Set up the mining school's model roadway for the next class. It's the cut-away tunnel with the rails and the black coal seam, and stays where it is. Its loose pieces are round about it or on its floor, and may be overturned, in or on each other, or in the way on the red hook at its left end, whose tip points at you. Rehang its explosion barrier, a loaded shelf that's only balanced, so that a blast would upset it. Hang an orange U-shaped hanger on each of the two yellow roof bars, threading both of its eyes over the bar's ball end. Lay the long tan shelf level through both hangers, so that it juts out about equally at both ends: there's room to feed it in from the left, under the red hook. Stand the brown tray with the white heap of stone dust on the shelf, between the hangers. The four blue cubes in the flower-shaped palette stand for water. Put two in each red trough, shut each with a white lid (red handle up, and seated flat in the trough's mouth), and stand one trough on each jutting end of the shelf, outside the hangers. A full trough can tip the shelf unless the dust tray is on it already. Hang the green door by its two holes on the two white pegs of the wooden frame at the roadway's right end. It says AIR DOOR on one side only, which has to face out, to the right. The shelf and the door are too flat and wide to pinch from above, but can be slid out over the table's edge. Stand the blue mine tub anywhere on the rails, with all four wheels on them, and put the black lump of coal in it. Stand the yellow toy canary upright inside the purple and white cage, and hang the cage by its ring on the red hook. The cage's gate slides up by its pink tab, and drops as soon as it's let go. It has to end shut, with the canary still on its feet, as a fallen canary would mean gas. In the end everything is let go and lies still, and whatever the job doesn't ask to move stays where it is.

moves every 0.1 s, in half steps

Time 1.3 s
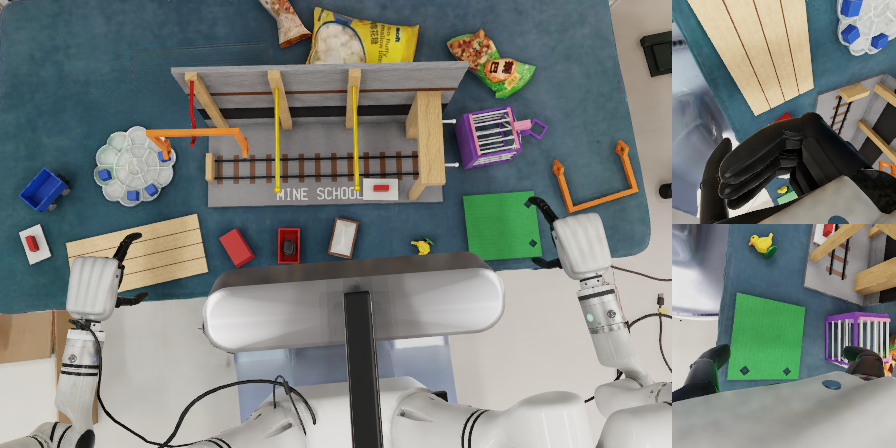C582 R590744282458585530482460590105e625667216 L408745264547581536500460592104e384670193

L508502501502504504500
L516504501505508509500
L538508501509516517500
L552512501512522523500
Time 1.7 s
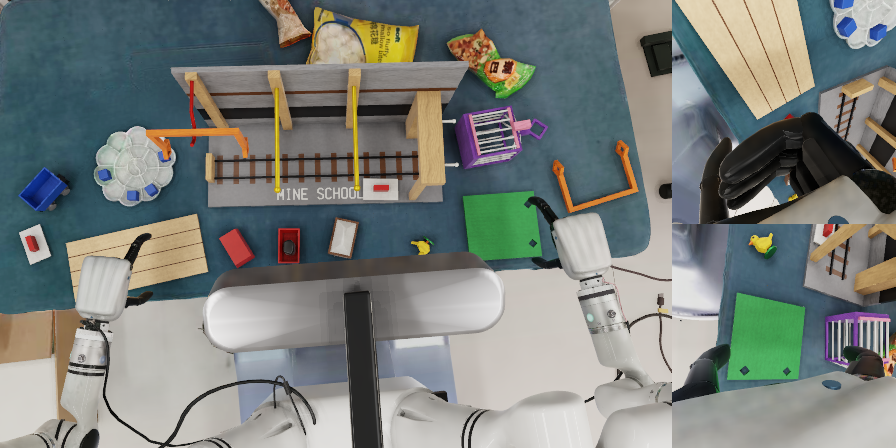C582 R590744282458585530482460590105e625667216 L413747264541584536511457589104e385672194

L566516502516526528492
L570518502517528532492
L576518503517530530493
L574518503519530532500
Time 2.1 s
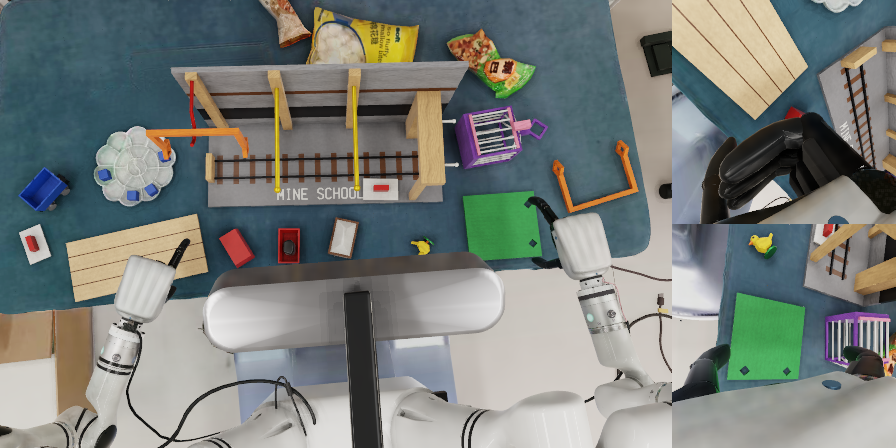C582 R590744282458585530482460590105e625667216 L426750265527588540539452578095e387679197

L574520501519530532500
L576520499517530530500
L574522499517530532493
L574524501519530532493
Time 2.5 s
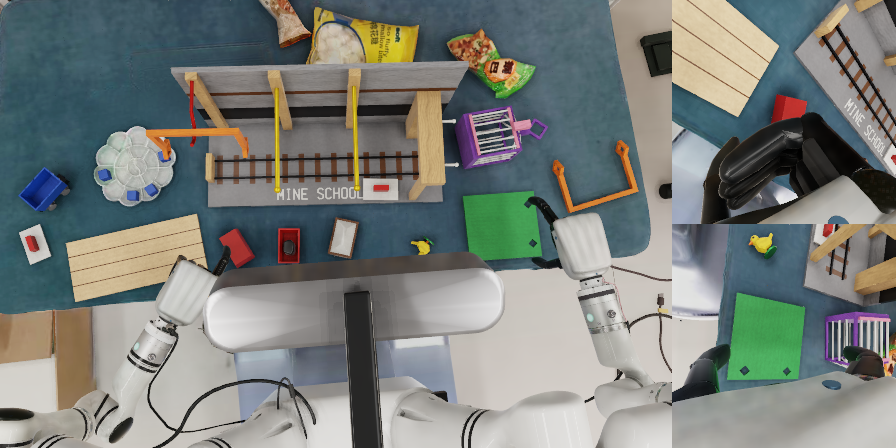C582 R590744282458585530482460590105e625667216 L438754265516587547563455563090e389685201

L572526499519530532494
L573526497517530532500
L573526497517530532495
L572526499519530532500
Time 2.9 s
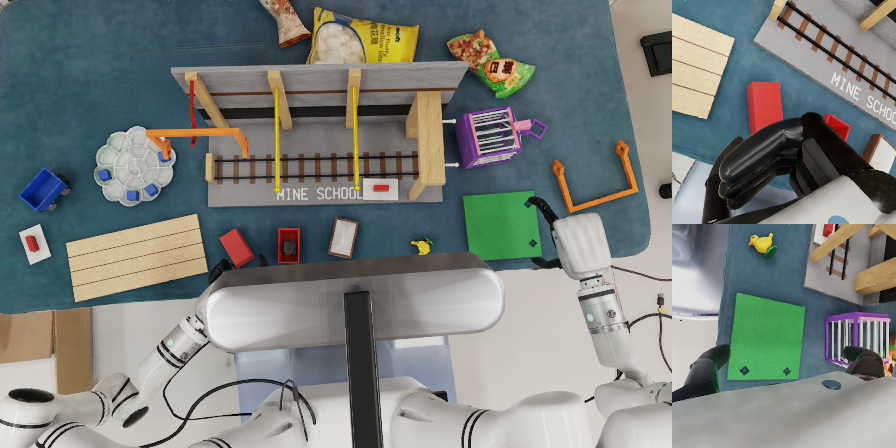C582 R590744282458585530482460590105e625667216 L454759265504581558586467539081e393690207

L571528496519530532495
L571528496519530532500
L566528498519530532495
L564528500521530530500
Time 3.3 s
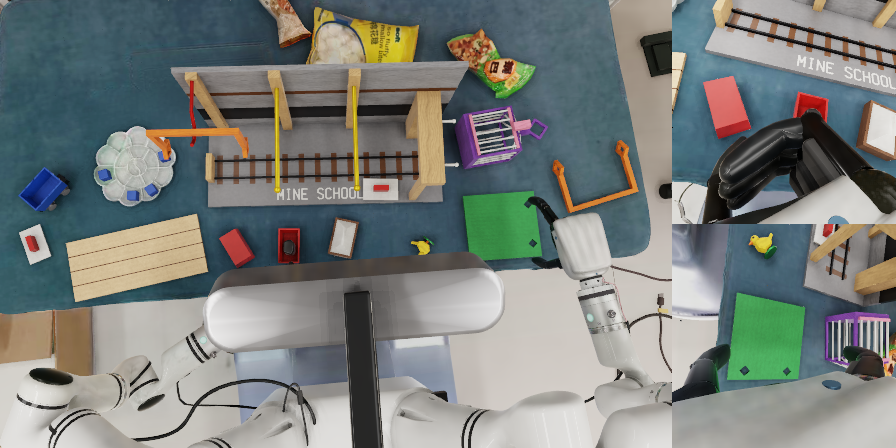C582 R590744282458585530482460590105e625667216 L467765265499572570598486516073e397692213

L550524503518526526500
L538522503514522523500
L521520512511514515500
L512520517505508509500
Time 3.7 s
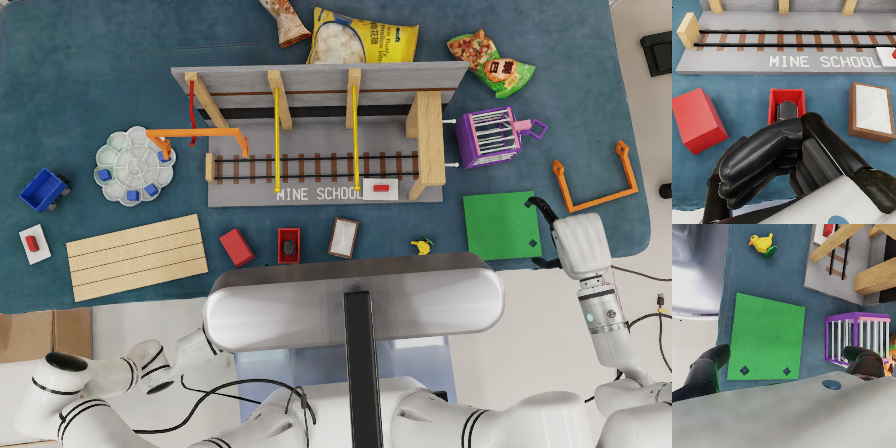C582 R590744282458585530482460590105e625667216 L473770266499565576600499502072e401694218

L507510513
L506502505
hold
hold
L500514518
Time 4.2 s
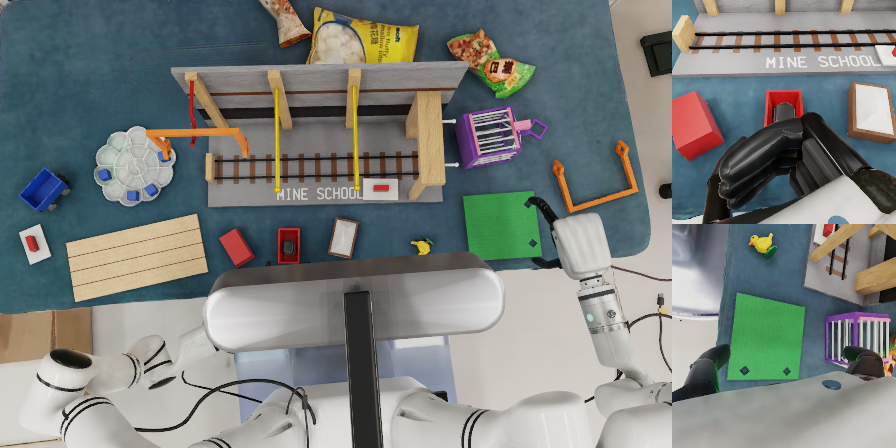C582 R590744282458585530482460590105e625667216 L474771267499564576600500501072e401694219

L501530536
L503526536
L508516525
L505506512
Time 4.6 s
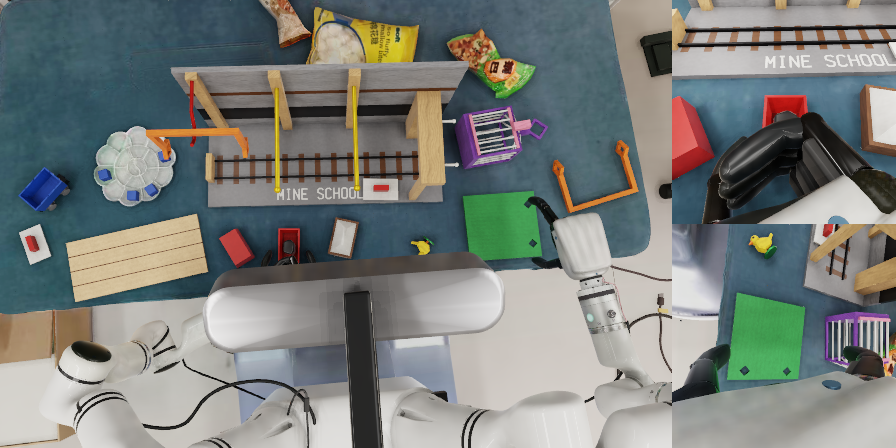C582 R590744282458585530482460590105e625667216 L473776274499565576600501501072e407698222

L504500504
L502498500502500498460
L504498500500500498460
L502500498500500500460
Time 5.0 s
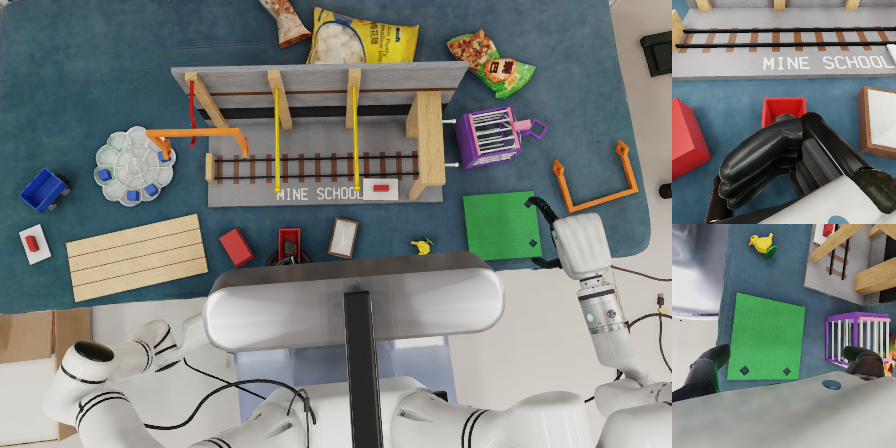C582 R590744282458585530482460590105e625667216 L474776274499564577600500501041e407699222

L500500500500500500464
L498500502500500500464
L498500502500498500464
L500484500
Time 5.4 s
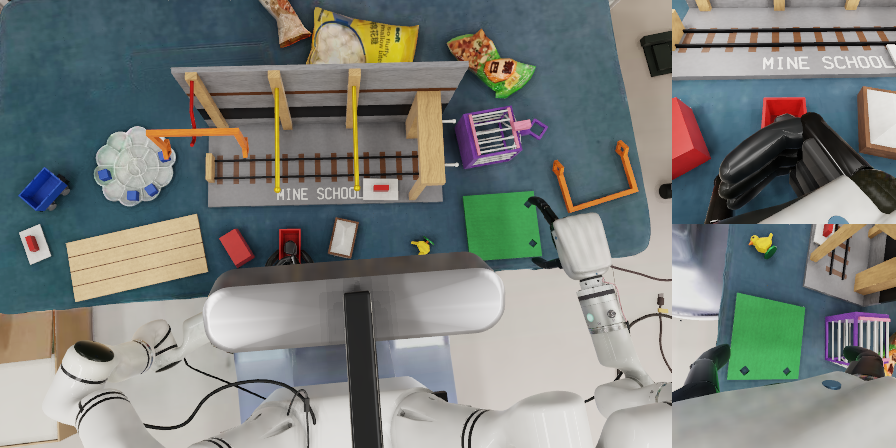C582 R590744282458585530482460590105e625667216 L474776274499564577600500501041e406698222

L500466500
L496448502
L496436504
L496460504
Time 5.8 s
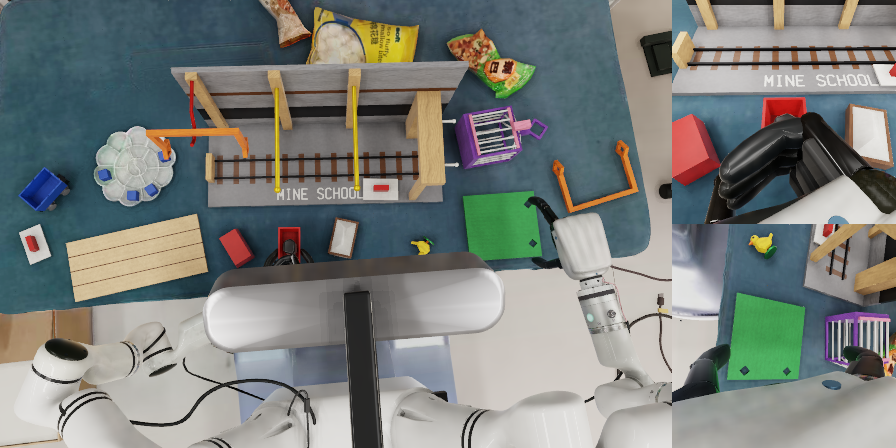C582 R590744282458585530482460590105e625667216 L475766274499564576600499502041e401691223

L494488503
hold
hold
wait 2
L492496501496498498490
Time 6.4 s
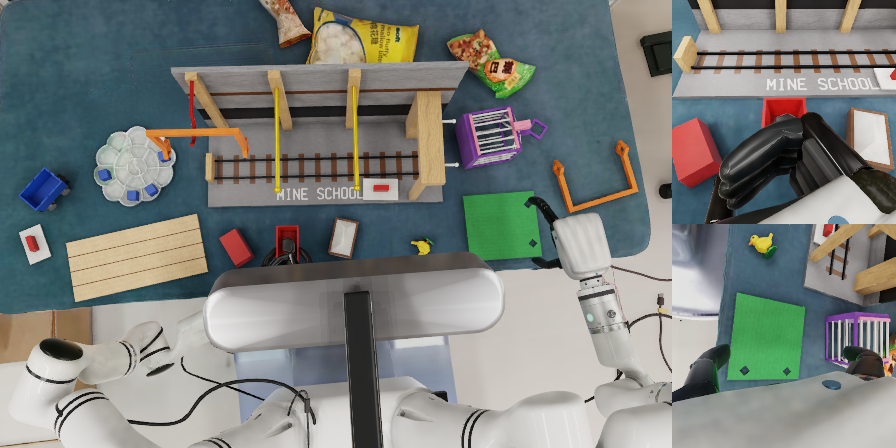C582 R590744282458585530482460590105e625667216 L474765274499564576600500502041e400690223

L484492505492494495490
L463482511485484489490
L447474513477478484490
L432468518475474484490
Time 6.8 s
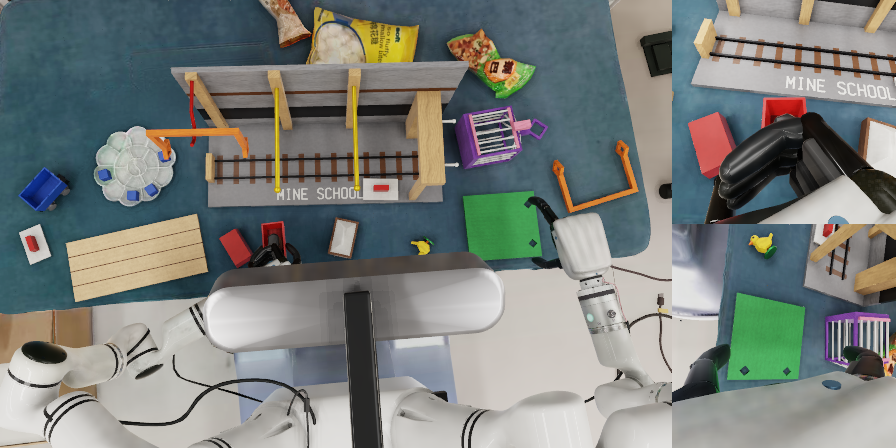C582 R590744282458585530482460590105e625667216 L466761276497575566599492514041e396684222

L428466520474470482490
L430468522472468481490
L432470522471468483490
L436474522471466485490
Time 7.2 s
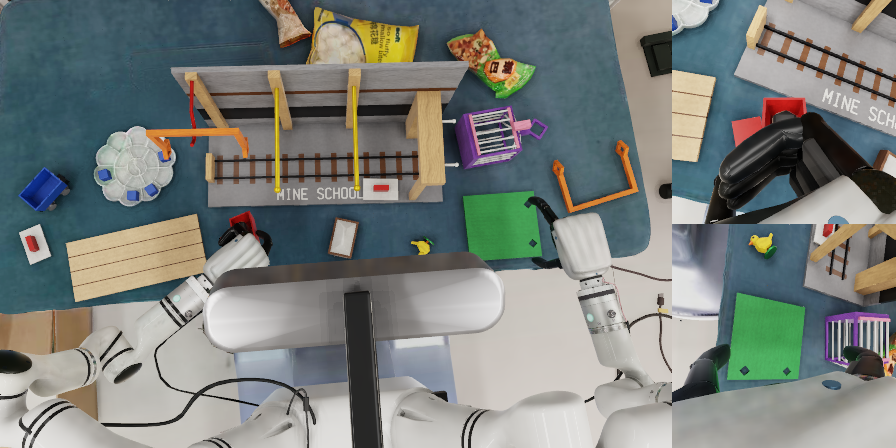C582 R590744282458585530482460590105e625667216 L453755280495588547591484539041e391673220

L436476522471464485490
L442480523473464486490
L444484523475464488490
L448488521473462487490
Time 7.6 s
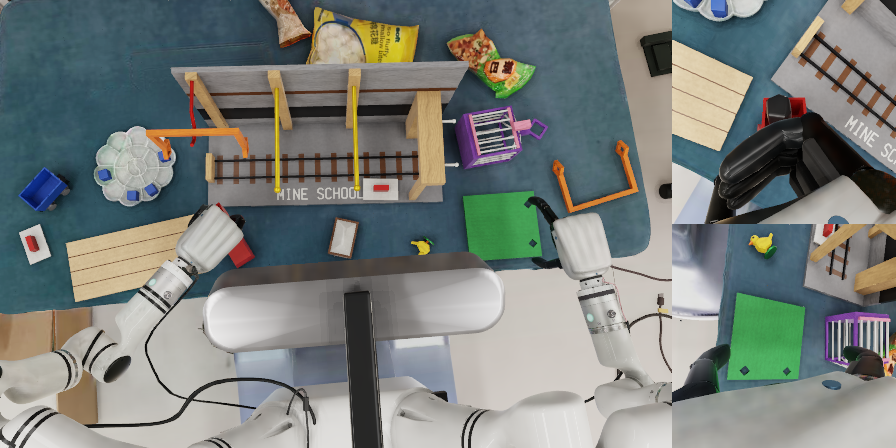C582 R590744282458585530482460590105e625667216 L441752284495596527575486564041e389664218

L450488522475462488490
L458492522477462486490
L462496521479462488490
L470500515481462488490
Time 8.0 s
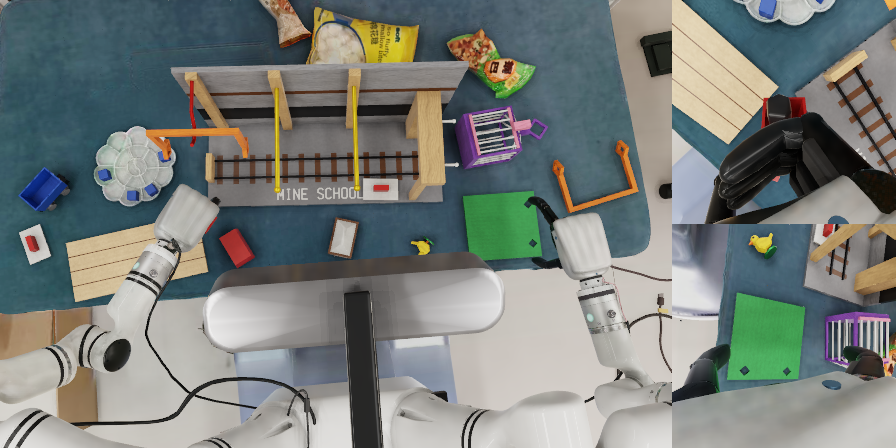C582 R590744282458585530482460590105e625667216 L433751288499599510553492584041e388658219

L477500512483462488490
L481506510485462489490
L483506510487462487490
L489512505489460485490
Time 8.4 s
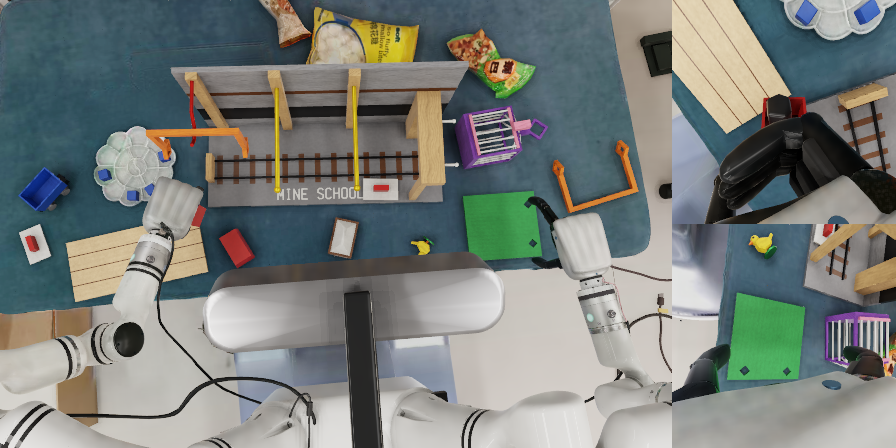C582 R590744282458585530482460590105e625667216 L428752290504600501531498595041e390657222

L492514501491456485490
L499520494493454485490
L503522490495456486490
L507528485497456484490
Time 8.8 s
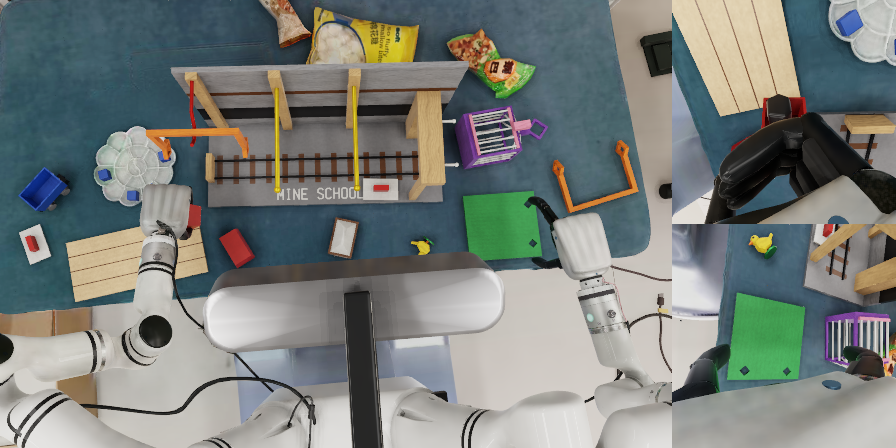C582 R590744282458585530482460590105e625667216 L426756289516599499495501600041e393666227

L506530480501454484490
L508532475503458486490
L509532471503462486490
L506524478503474490490
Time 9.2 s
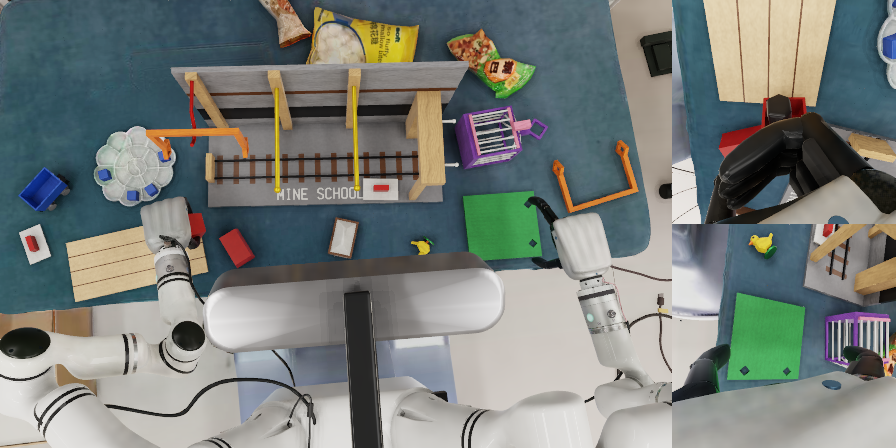C582 R590744282458585530482460590105e625667216 L427761285524597507468501595041e397679227

L503518484503482494490
L503508494502490496490
L502502498
hold
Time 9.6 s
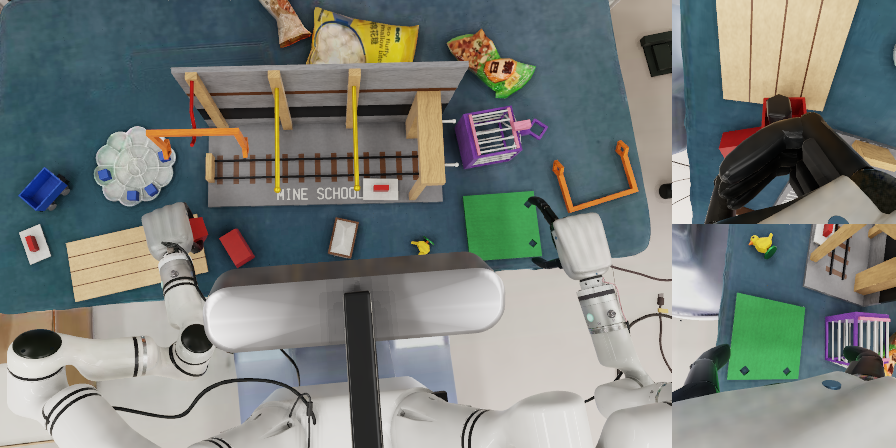C582 R590744282458585530482460590105e625667216 L428763283525596509463501593041e398683225

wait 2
L492502497505500488490
L488502495510500477490
L479504490510500475490
L479504492510500475490
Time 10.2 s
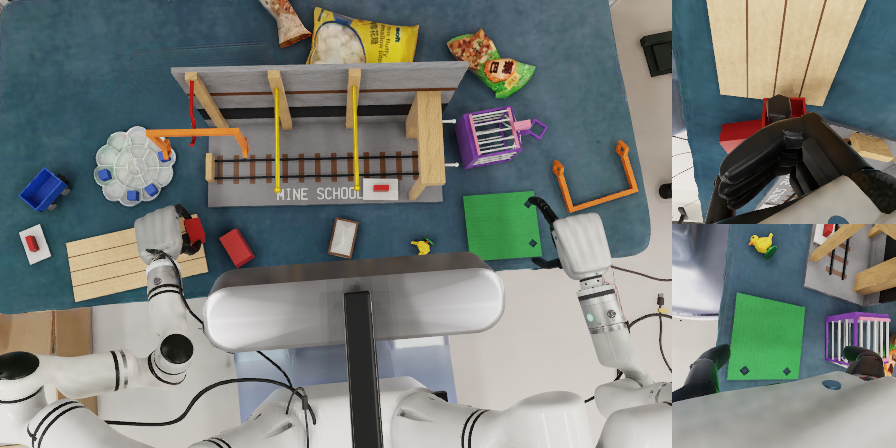C582 R590744282458585530482460590105e625667216 L426763283542589517462500593041e393681217

L477506490510500475490
L477508490510502475490
L477508488510502475490
L479508488510502477490
